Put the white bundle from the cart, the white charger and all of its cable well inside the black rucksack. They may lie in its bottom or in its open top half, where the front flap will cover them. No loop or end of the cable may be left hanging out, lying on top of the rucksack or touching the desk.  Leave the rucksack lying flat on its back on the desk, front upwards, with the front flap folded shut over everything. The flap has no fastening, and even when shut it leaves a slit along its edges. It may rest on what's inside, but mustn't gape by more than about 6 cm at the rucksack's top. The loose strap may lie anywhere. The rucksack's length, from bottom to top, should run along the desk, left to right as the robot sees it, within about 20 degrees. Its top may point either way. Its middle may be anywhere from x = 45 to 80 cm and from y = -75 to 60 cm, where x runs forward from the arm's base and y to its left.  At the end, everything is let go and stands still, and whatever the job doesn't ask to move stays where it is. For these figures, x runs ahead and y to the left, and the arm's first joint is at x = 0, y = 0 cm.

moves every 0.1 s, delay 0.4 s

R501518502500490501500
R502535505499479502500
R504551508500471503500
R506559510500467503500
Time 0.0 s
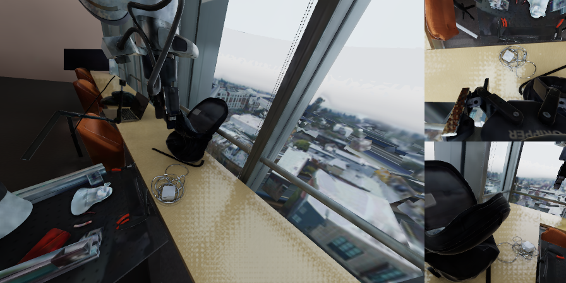C529 R473543335510599496438509578088e362454283

R507561510500465503500
R507560511500464503500
R506559511500464503500
R506558512501464504500
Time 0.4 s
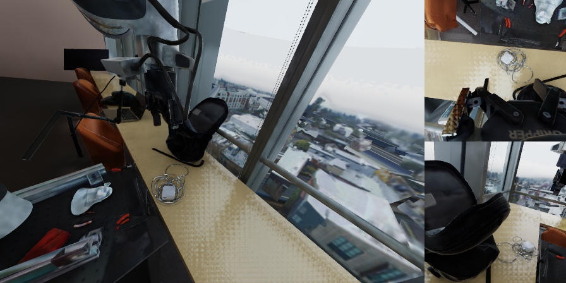C529 R473555336508600497422508562088e366454284

R506559512501464504500
R507559512501464504500
R508561512501465503500
R508562511501466503500
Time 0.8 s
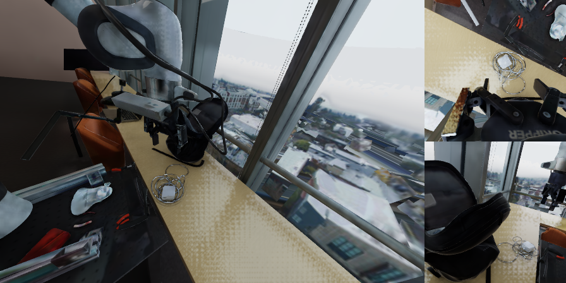C529 R474572338505600498405505530088e376454290

R508567509501476502500
R508572507501486501500
R508553505501493499500
R508532504500496499500
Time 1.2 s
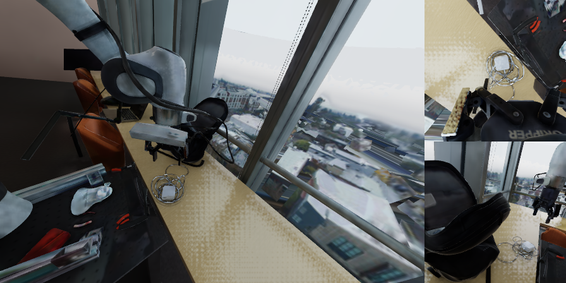C529 R474590341500600499400500495088e388455299

R507512506
R508499508
R507494508503499498500
R506495507
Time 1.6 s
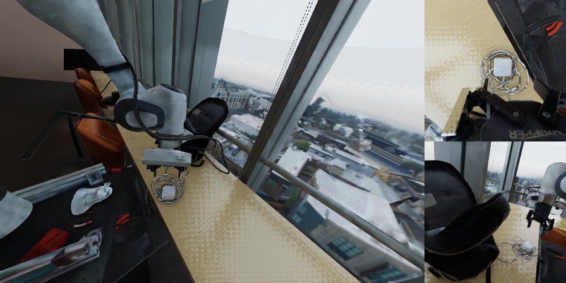C529 R474608341498600498401498484088e399459308

R504497505
R501498503
R500499501
hold
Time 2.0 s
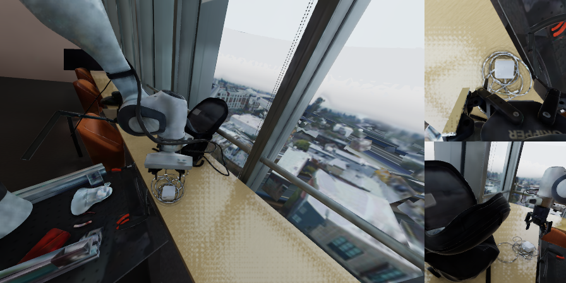C529 R476608342499600499401499483088e401460310

hold
hold
R498514499
R498529499500501500500
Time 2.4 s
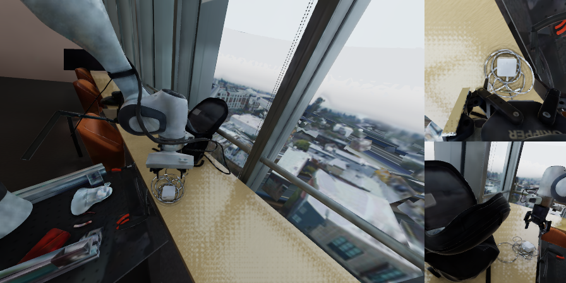C529 R476608343500600500402500482088e401460310

R498533498
R499541497
R501542496
R502538496
R503533496
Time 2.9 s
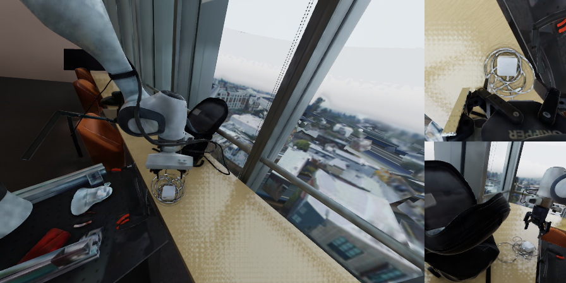C529 R476611343501600501401501483088e403462312

R505528498
R506524499
R506519499
R505517499
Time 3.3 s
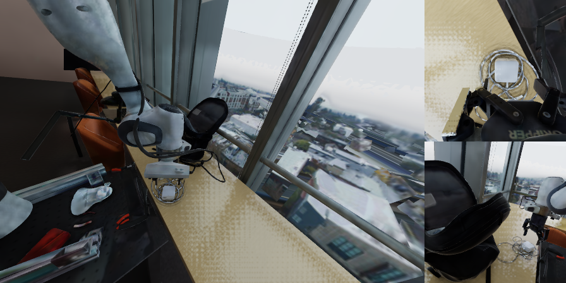C529 R474621343500600500401500483088e408466316

R505516499
R505516499
R504516499
R504517499
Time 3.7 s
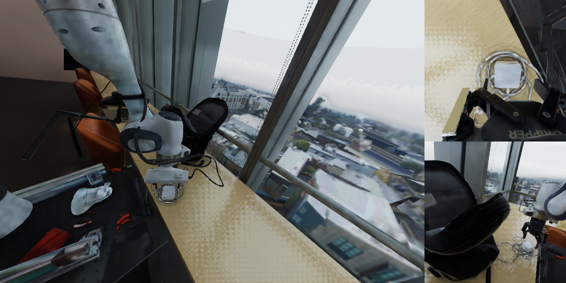C529 R475626343500600500401500483088e412468318

R504515499
R504512499
R504509499
R504507500500501501460
